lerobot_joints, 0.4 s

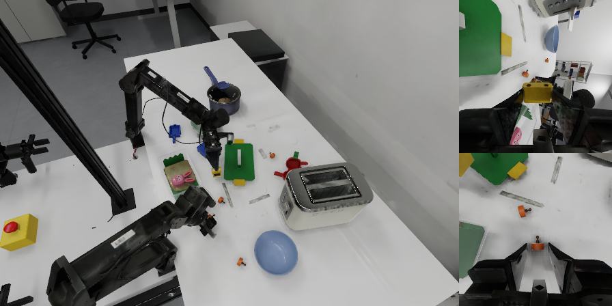R joints 27 43 25 -42 6 8, 185 -231 16, 49 14 -86, 28 -96 0, 38. L joints -40 107 74 -14 50 -48, 266 -95 101, -16 -87 -47, -10 -46 88, 54. Camera 123 -568 798, 24 58 -78, 92 -39 0
{"right_j1.pos": 26.8, "right_j2.pos": 42.6, "right_j3.pos": 25.3, "right_j4.pos": -41.6, "right_j5.pos": 6.3, "right_j6.pos": 8.3, "right_grip.pos": 43, "left_j1.pos": -40.5, "left_j2.pos": 106.7, "left_j3.pos": 73.7, "left_j4.pos": -14.2, "left_j5.pos": 49.8, "left_j6.pos": -48.5, "left_grip.pos": 62}

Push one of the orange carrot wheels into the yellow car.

{"right_j1.pos": 26.8, "right_j2.pos": 42.5, "right_j3.pos": 25.0, "right_j4.pos": -41.6, "right_j5.pos": 6.1, "right_j6.pos": 8.2, "right_grip.pos": 37, "left_j1.pos": -40.5, "left_j2.pos": 106.7, "left_j3.pos": 73.7, "left_j4.pos": -14.2, "left_j5.pos": 49.8, "left_j6.pos": -48.5, "left_grip.pos": 15}
